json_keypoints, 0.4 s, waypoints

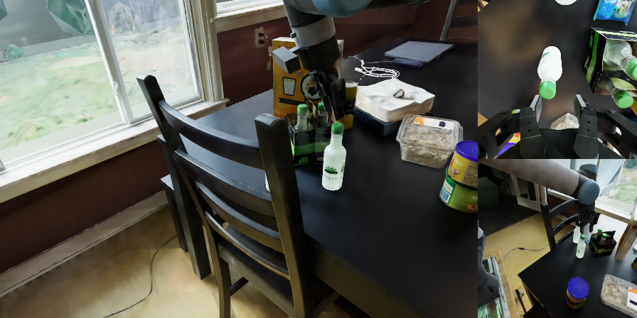R 572 -49 202, -10 -29 -95, 96 -29 -1, 42. Camera 96 396 482, 77 -34 -53, -45 -89 -8
{"arm": {"points": [584.9, -13.2, 315.9, 542.6, -39.5, 202.3, 602.3, -57.6, 201.4]}}

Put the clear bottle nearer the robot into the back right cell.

{"arm": {"points": [567.5, -13.3, 317.1, 525.8, -39.6, 203.3, 585.7, -57.8, 202.7]}}
